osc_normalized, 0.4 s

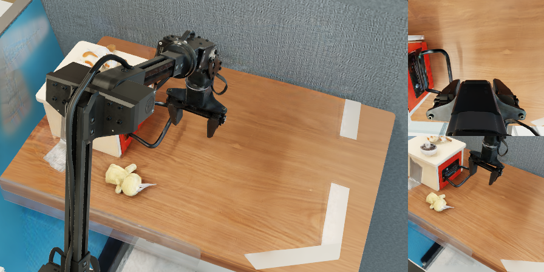R 352 -2 82, -1 7 -100, 1 -100 -7, 55. Camera -219 -261 811, 58 25 -77, 39 -92 0

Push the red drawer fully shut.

done
